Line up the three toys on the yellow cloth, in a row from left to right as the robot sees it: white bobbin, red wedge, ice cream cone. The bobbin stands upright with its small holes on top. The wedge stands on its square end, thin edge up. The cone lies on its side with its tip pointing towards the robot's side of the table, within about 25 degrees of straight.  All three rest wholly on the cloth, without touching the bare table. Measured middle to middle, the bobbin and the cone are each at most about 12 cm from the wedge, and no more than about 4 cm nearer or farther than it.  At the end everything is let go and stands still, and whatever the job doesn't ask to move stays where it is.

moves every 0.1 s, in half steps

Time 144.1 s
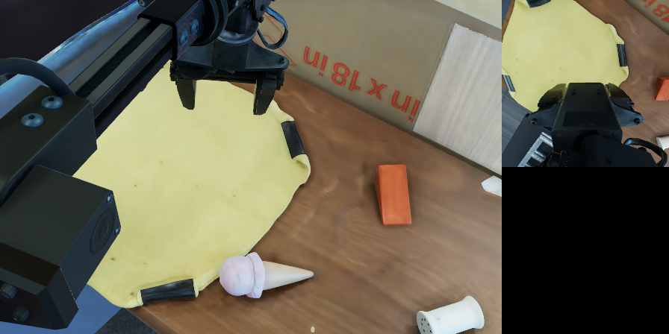C555 R493610345489598514401489500056

R514504497504500500500
R526502498510496497500
R546510491516496497500
R563514490522498497500
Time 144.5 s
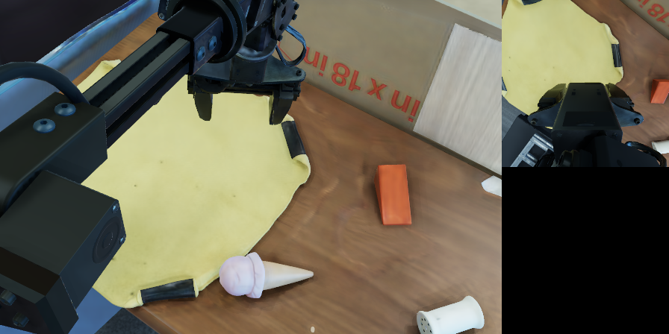C555 R498613344489598519401489497056

R571516487524500494500
R575516487524500494500
R567514488522500495500
R567516486520502495500
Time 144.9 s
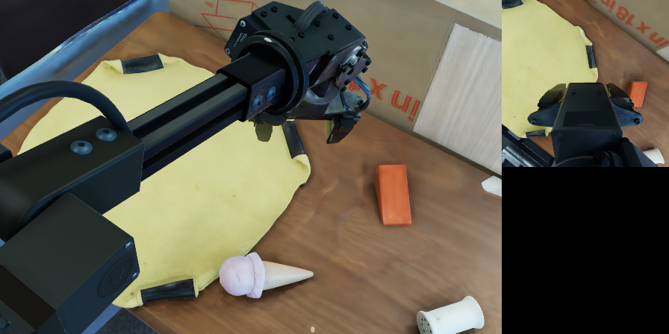C555 R511616341491593534400493495056

R569520485522500495500
R567522488520500497500
R565526488516500497500
R561524490516500495500
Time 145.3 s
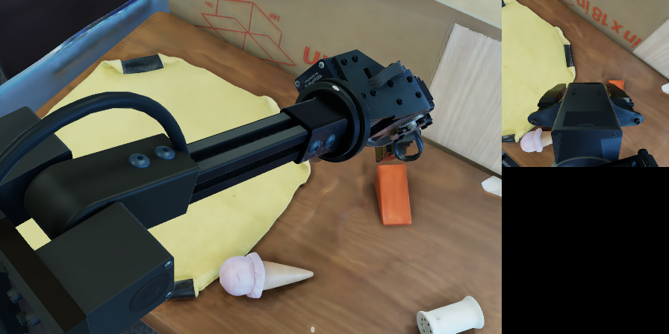C555 R523620339493588547400495493056

R554522492516500497500
R546516495514502497500
R528510498508500495500
R522508503506498496500
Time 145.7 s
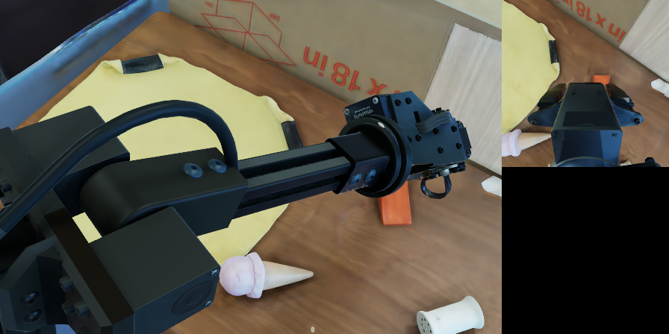C555 R529624337493585553400496493056

R522508505506498496500
R522512505506500496500
R522508505506500496500
R518506505506498496500
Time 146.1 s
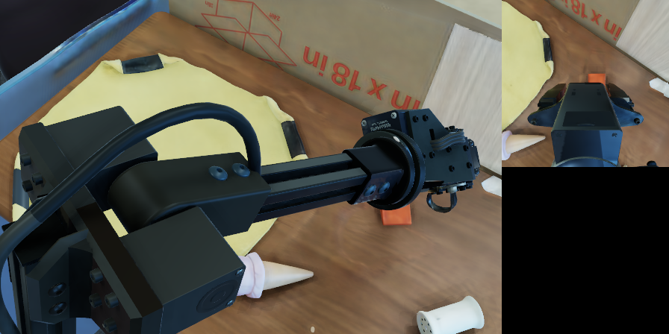C555 R531627337492583555400496493056

R520504505506498496500
R520506505506498496500
R518504507506500494500
R512500505504500494500
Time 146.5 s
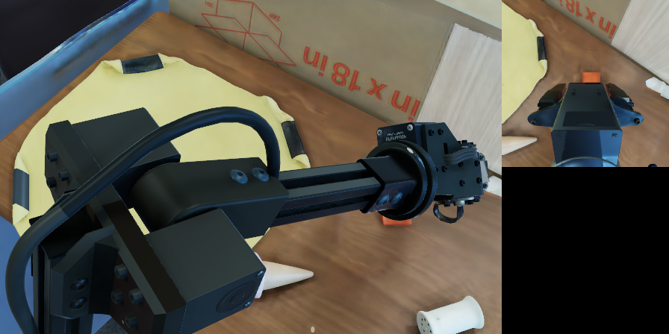C555 R534628337493582557400497493056

R508496505
R506496506
R506494506
R506494506
R506496506
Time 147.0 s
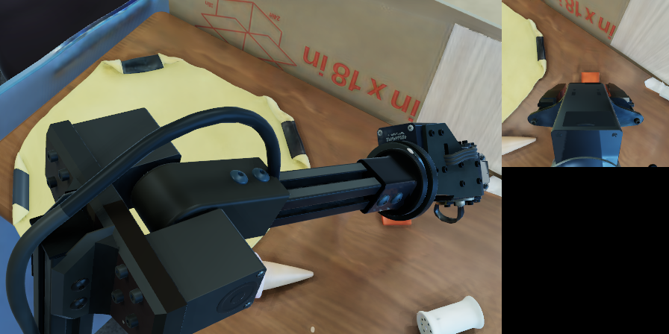C555 R534628337494582557400497493056

R506496506
R504498504
hold
hold
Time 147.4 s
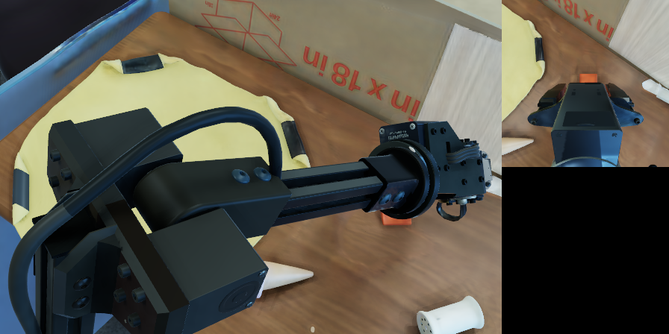C555 R535628337494582557400498493056

hold
R498512504
R496524506
R494524504500498502500
R492522505
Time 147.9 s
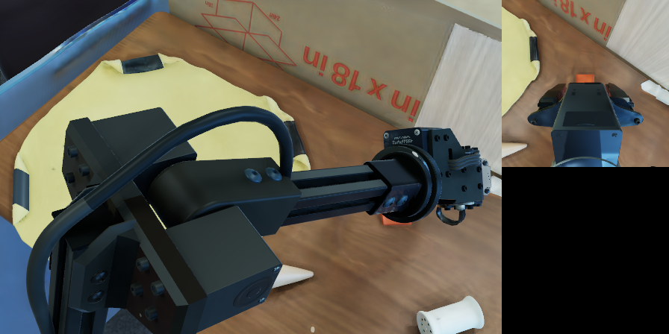C555 R536630338496581559400500493056

R492520505
R492520505
R490520503496498504500
R490520503
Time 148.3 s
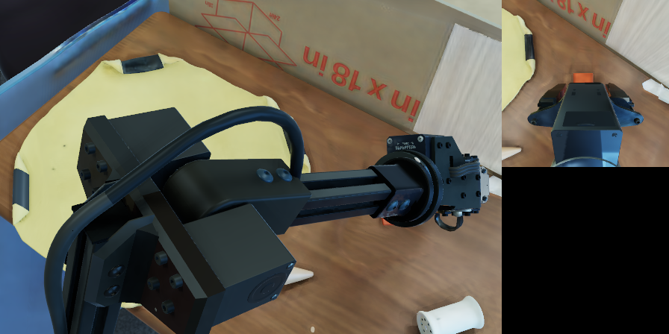C555 R536633338496581559400500494056

R490520503
R490514503
R488508503498498502460
R490506503500498502460
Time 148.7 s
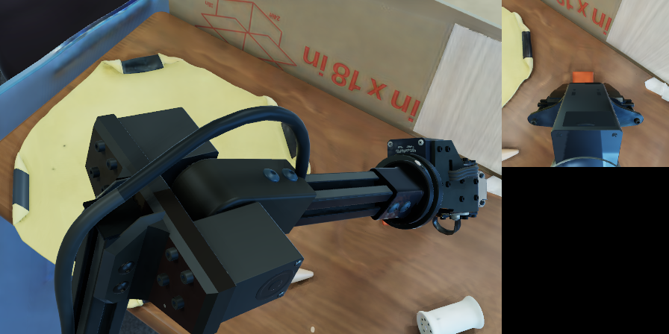C555 R537634339496581558400499494036

R490504503500496502460
R492504501498498502473
R492506501498498502473
R492504501498498500473
R492504501
R494502500
R496502500
R496502500
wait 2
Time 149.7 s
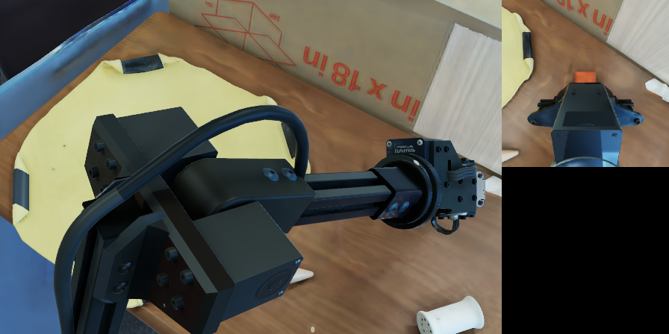C555 R536634339496581559400500494028

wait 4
R498486500
R498468500
R488456503492494495490
R480452505485488487490
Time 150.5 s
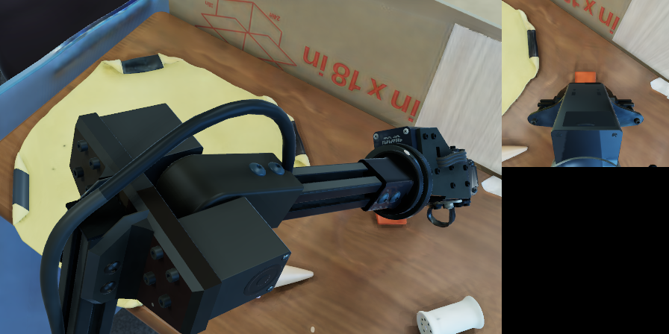C555 R533633338495585553400499492028

R473450510483482479490
R467454514480480477490
R463462514476480477490
R461466515476480475490
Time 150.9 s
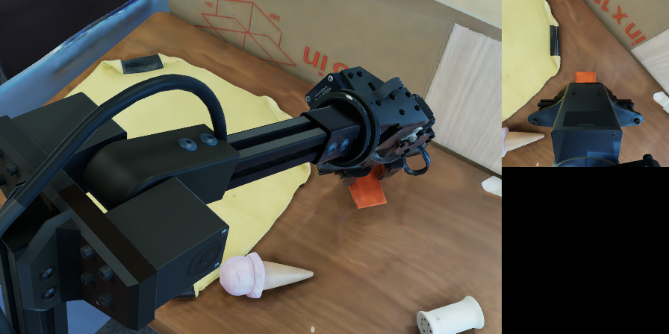C555 R526628340501593536403510477028

R461470515478480475490
R461474515478480477490
R463476514476480477490
R461478515476480477490
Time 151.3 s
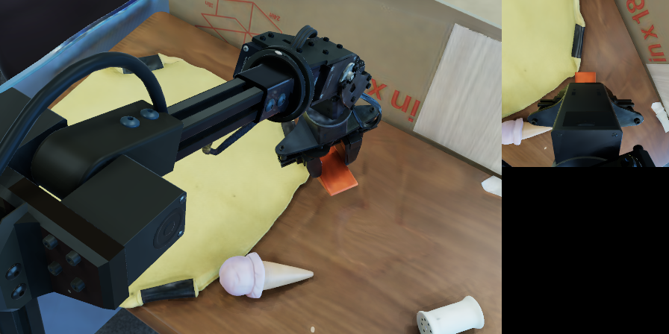C555 R517627341510598518410517460028

R461478515476480477490
R461480517476480477490
R463480518478480477490
R463482518478482477490
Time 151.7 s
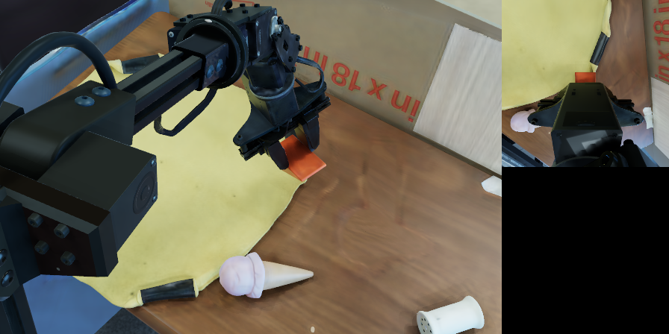C555 R509625343523597502420520444028

R463484516476482477490
R463484518476480477490
R461492519476482477490
R461492517476482477490
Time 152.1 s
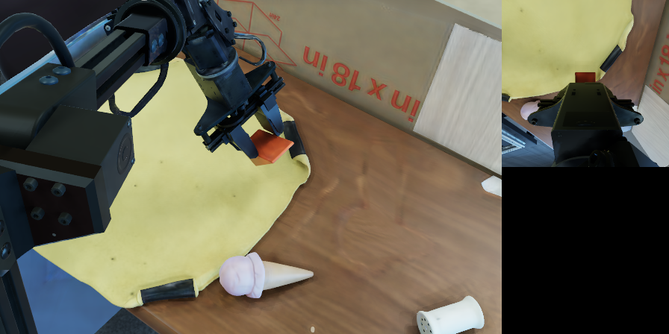C555 R501624345538592489432519429028

R461494517476482477490
R461494519476482477490
R461496519477482479490
R461496519477482479490
